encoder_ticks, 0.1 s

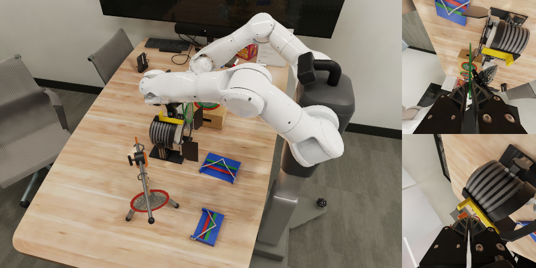R joints 23 -56 -58 -76 -137 36 -9, 570 -69 243, 36 78 -50, -64 -18 -75, 0. L joints -43 -80 71 -68 60 -9 70, 486 -4 361, -7 -70 -71, 97 12 -22, 4. Camera 182 810 1042, 19 -67 -71, -96 -27 0
2315,1411,1393,1189,485,2458,1942,0,1555,1133,2858,1274,2734,1945,2845,4

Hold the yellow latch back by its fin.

2315,1411,1393,1189,485,2458,1942,0,1567,1105,2855,1325,2787,2024,2840,0
